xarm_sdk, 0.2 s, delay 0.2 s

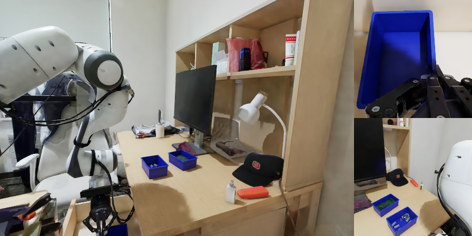R 301 59 -169, -14 -65 -75, -97 25 -3, 4. Camera 191 -551 390, 58 80 -16, 81 -59 2
arm.set_servo_cartesian([301.0, 59.0, -168.7, -177.8, -41.6, -105.9])
arm.set_gripper_position(38)

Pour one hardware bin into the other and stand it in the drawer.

arm.set_servo_cartesian([309.1, 55.1, -190.2, -176.7, -42.3, -106.5])
arm.set_gripper_position(20)
